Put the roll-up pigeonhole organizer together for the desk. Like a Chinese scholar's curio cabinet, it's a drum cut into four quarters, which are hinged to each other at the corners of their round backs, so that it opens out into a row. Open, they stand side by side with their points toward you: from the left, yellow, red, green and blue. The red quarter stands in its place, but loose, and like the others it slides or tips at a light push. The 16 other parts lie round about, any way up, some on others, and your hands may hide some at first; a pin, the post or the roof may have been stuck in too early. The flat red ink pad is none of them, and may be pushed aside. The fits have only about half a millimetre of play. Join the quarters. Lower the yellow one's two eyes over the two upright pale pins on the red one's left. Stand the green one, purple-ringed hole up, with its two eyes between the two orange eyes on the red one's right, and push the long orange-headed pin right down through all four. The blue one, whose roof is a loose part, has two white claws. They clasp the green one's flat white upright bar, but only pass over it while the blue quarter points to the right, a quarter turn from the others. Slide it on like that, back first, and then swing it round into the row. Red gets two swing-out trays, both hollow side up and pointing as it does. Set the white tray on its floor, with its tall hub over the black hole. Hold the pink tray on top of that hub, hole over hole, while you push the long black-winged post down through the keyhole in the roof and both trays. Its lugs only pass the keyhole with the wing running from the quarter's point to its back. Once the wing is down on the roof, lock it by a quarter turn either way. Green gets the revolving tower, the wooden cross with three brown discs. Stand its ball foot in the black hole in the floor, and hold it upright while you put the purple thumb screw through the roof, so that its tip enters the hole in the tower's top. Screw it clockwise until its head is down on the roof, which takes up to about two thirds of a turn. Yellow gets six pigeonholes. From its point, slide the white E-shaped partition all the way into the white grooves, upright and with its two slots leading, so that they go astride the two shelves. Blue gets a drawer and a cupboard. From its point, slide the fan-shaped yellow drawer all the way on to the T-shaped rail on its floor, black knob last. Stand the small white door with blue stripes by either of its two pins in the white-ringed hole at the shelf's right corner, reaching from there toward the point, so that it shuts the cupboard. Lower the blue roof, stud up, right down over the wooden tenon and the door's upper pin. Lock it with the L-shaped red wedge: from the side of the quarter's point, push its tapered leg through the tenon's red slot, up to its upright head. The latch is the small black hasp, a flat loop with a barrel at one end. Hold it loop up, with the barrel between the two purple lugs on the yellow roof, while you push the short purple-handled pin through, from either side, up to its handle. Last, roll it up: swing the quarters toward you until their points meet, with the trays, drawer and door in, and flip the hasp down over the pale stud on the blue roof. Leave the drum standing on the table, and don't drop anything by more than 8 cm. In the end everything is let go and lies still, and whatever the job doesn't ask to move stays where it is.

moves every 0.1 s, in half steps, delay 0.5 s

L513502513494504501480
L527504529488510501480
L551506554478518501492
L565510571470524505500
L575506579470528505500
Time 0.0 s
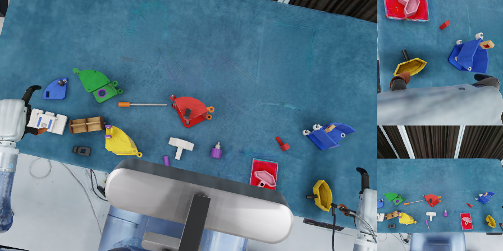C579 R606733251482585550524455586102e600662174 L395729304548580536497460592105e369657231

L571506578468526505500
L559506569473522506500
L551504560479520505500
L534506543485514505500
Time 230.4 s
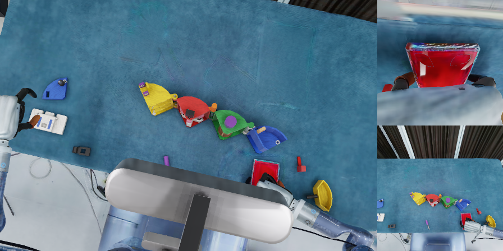C579 R557772257508587549401501514082e593684201 L395720304548580536497460592046e371649236

R566428503503538512490
R579422505503546512490
R583418506503550514490
R589432511503550512490
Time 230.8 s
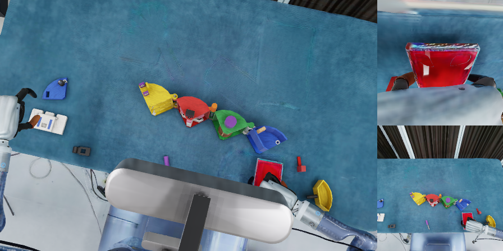C579 R560764257509587549402498521082e597677197 L395720304548580536497460592046e371649236

R589448515500550510490
R585476524499546506490
R584496528500544502490
R581532539499542496490
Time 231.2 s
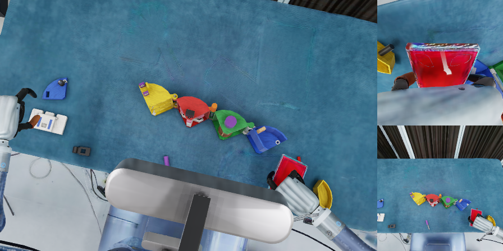C579 R572750258515587547411491545082e601668188 L395720304548580536497460592046e371649236

R578556548497542495490
R571576552496538493490
R563580553496534493490
R549578546497528495490
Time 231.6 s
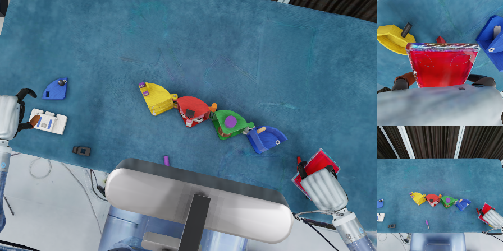C579 R592742263527587541434486574082e601663179 L395720304548580536497460592046e371649236

R543570544499522494490
R530560532499516496490
R518550525500512498490
R507538515500506498490
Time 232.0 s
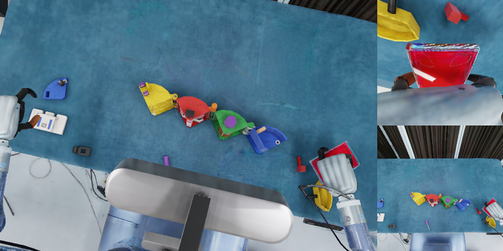C579 R606753271541586531453491588082e599672180 L395720304548580536497460592046e371649236

R500530508
R495516503
R493506504
R495500503
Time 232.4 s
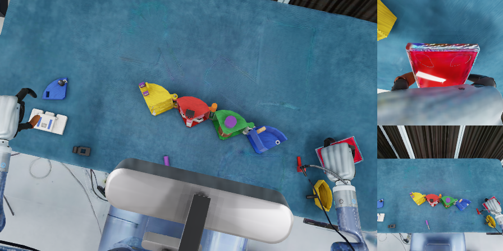C579 R615767278549584523466495594082e594686187 L395720304548580536497460592046e371649236

R497500503
R497502503
R497502503
R496500501
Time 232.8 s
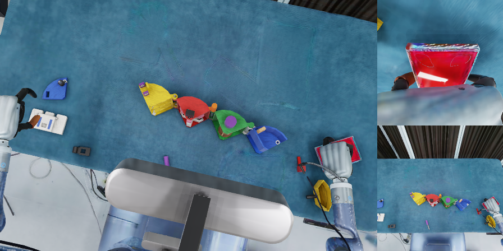C579 R616772279550584521468495595082e591691190 L395720304548580536497460592046e371649236

hold
hold
hold
hold
hold
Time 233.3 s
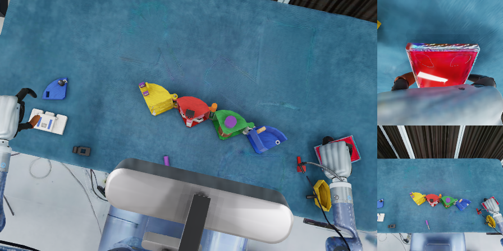C579 R615772279550584522467495594082e591691190 L395720304548580536497460592046e371649236

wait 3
R498506500
R498510500500502498490
R492514502
R493514504
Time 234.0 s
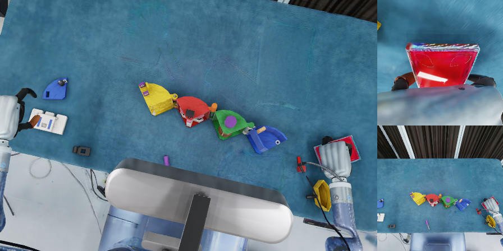C579 R615772279550584522467495594082e591691190 L395720304548580536497460592046e371649236

R495510503
R500500500
R500500500500500500490
hold
hold
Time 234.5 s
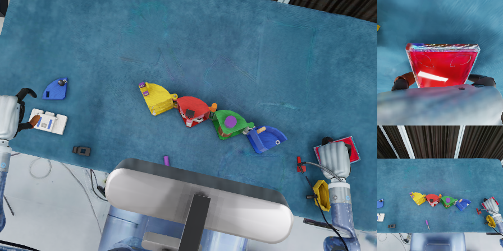C579 R616773279552583521469495595082e590693191 L395720304548580536497460592046e371649236

R496502501500500500525
R496502501500500500525
R496502501500500502520
R498502500500500502506
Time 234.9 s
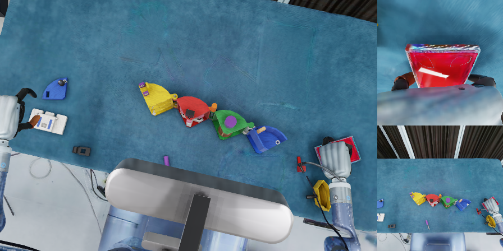C579 R616773279552583521468495595082e590693191 L395720304548580536497460592046e371649236

hold
hold
hold
hold
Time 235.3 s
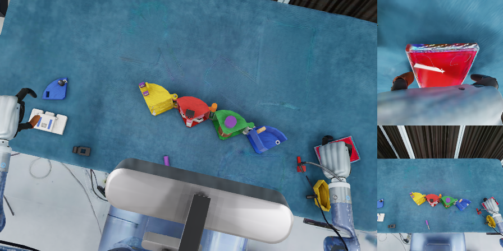C579 R616773279552583522468495595093e590693191 L395720304548580536497460592046e371649236

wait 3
R495488497
R493474495
R497458488498504498500
R500452484495506495500
R490442465485512489500
R496444456480518484500
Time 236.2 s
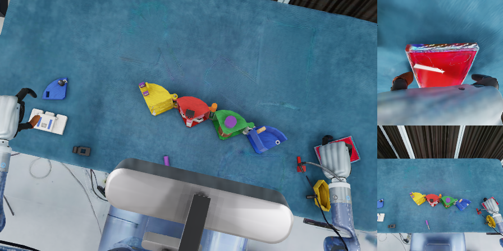C579 R615773279551583522468495594094e590692190 L395720304548580536497460592046e371649236

R490460463483516496500
R483470461485516495500
R489480468488512494500e512472499
R485482452484518493500e521464520
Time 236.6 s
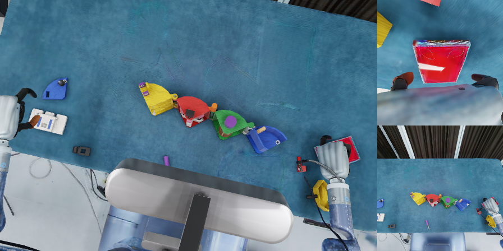C579 R612765277556581518469500595094e594687183 L395720304548580536497460592046e371649236

R476482446490514482500
R456498440499512486500
R460508441503508485500
R456512450509504488500
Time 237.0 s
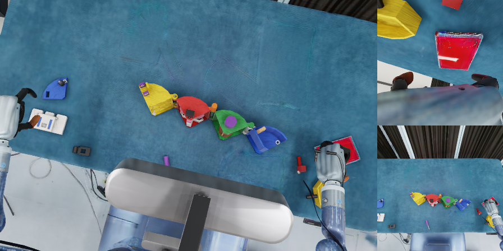C579 R609756271565576505477514596094e594683173 L395720304548580536497460592046e371649236

R455516455516502490500
R457518456514500491500
R475508473508500492500e476522483
R481508480509500494500
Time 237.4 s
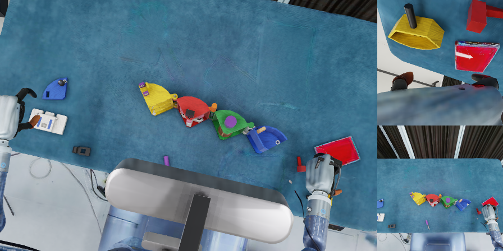C579 R602754261573568496486521597094e593684171 L395720304548580536497460592046e371649236

R481508482511498493500
R479512480509498496500
R486508483507500496500
R489504486505500497500
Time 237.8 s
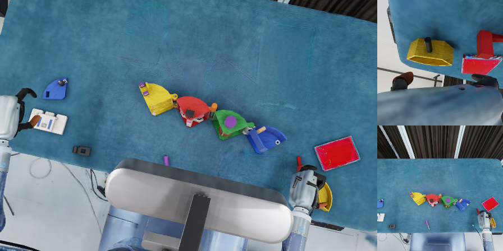C579 R593758252578563501488513598094e585693164 L395720304548580536497460592046e371649236

R492504490505500497500
R493504489
R493504489503500497500
R493504489505500497500
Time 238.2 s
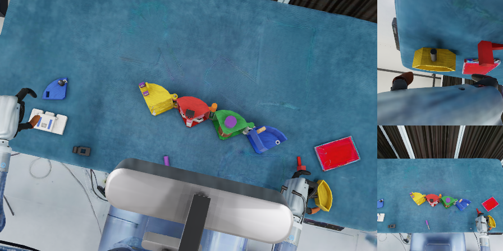C579 R589760249579561506487507599094e581697162 L395720304548580536497460592046e371649236

R494504491
R497502495
R501500496
R503500497
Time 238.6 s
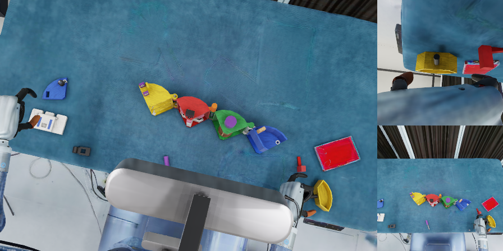C579 R587761247580559509486504599094e578699161 L395720304548580536497460592046e371649236

R503500497
R503498497
R503498497
hold
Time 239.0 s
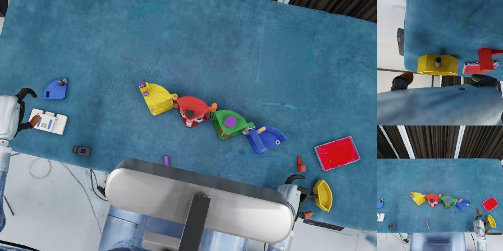C579 R585762246581558510486503599094e577700161 L395720304548580536497460592046e371649236

hold
hold
R502500500500500500460
R502500500500500500460
R502500500500500500460
R500500500500500500471
R500500500500500500480
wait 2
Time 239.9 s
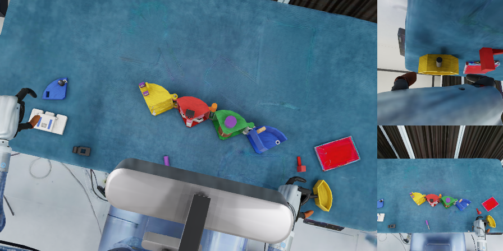C579 R585761246581558510486503599069e576700161 L395720304548580536497460592046e371649236

hold
hold
hold
hold
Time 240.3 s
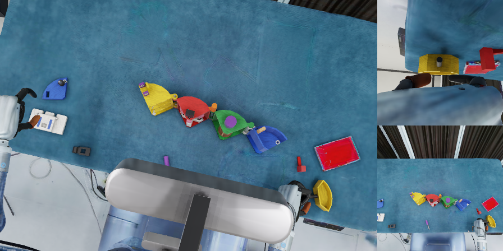C579 R586761246581558510486503599027e577700161 L395720304548580536497460592046e371649236

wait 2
R508514500502498500500
R516526500
R511518502
R505514505
R507516505
R507516505
R505512505
R503508503
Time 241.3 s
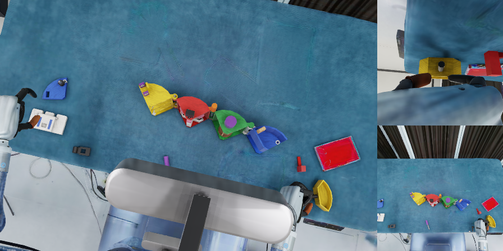C579 R588765245581558510486502599027e577701162 L395720304548580536497460592046e371649236

R503508503
R503510503
R503512505
R501508506
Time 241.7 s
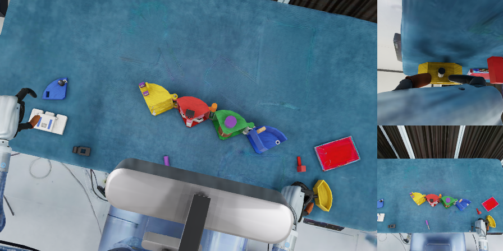C579 R590768245581558510486502599027e576702163 L395720304548580536497460592046e371649236

R497502505
R497498503
R497498503
hold
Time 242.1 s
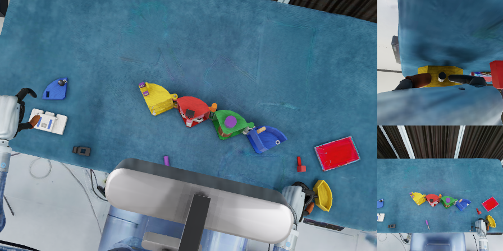C579 R591770245581558510486502599027e576702164 L395720304548580536497460592046e371649236

hold
hold
R498500502500500498474
R498500502500500498474
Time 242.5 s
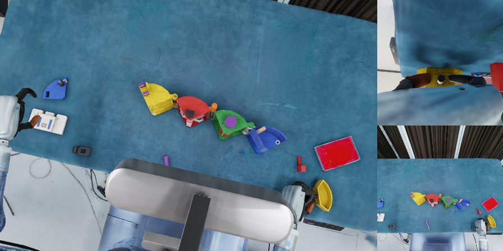C579 R591771245581558511486502599027e575703165 L395720304548580536497460592046e371649236

R500500500500500500494
R502500500500500500494
R502500500500500500494
hold
hold
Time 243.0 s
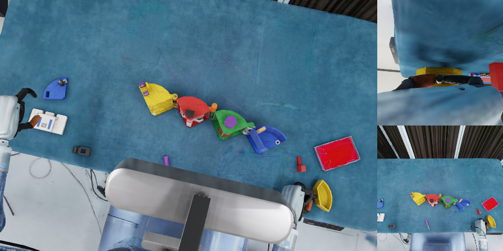C579 R591771246581557511485502599010e575703165 L395720304548580536497460592046e371649236

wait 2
R500482500
R500464500
R502440498
R503426495
R500432498500498502494
R494446499498494500494
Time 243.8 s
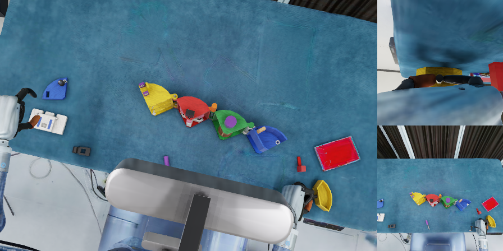C579 R591770246581557511485502599010e576702165 L395720304548580536497460592046e371649236

R477468505498482500494
R461486511500472502494
R439502520500456498494
R426512527500446498494
